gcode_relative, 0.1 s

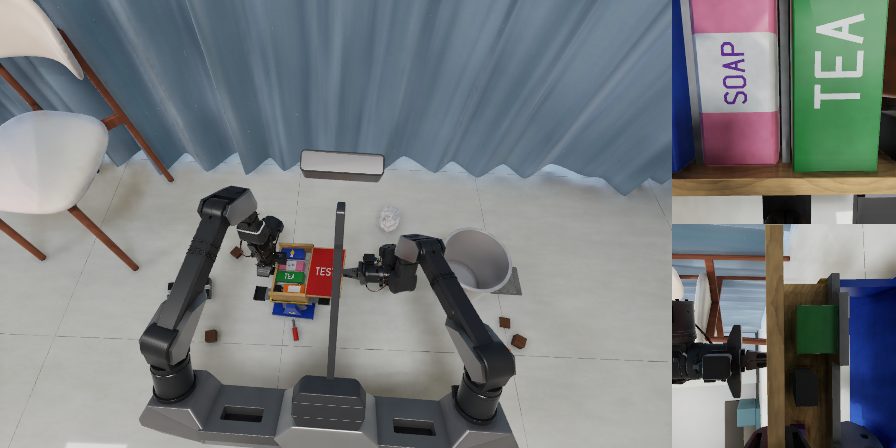R 310 -21 182, 5 99 -15, -1 -15 -99, 6. L 326 222 143, -2 0 -100, -100 6 2, 0. Camera -122 -13 1284, 49 1 -87, 6 -100 2

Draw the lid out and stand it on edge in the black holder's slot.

T1 G91 G1 X-1.4 Y-9.7 Z2.1 A0.0 B0.0 C0.0 S0.0
